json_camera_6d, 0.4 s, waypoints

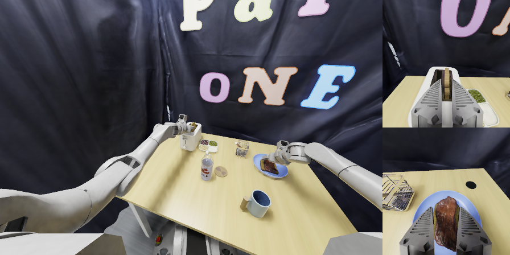R 568 237 795, 25 37 89, 92 19 -34, 81. L 1 -5 941, 36 -5 93, 93 11 -35, 30. Base. Camera 660, 0 -87 -50
{"right": {"position": [0.568, 0.237, 0.795], "rotation": [0.295, -0.908, 0.297, 0.923, 0.190, -0.335], "gripper": 0.081}, "left": {"position": [0.001, -0.005, 0.941], "rotation": [0.088, -0.992, -0.088, 0.928, 0.114, -0.355], "gripper": 0.030}, "base": [0.000, 0.000, 0.000]}

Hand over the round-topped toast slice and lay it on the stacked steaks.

{"right": {"position": [0.568, 0.237, 0.795], "rotation": [0.295, -0.908, 0.297, 0.923, 0.191, -0.335], "gripper": 0.082}, "left": {"position": [0.003, -0.006, 0.943], "rotation": [0.088, -0.992, -0.088, 0.927, 0.114, -0.358], "gripper": 0.017}, "base": [0.000, 0.000, 0.000]}
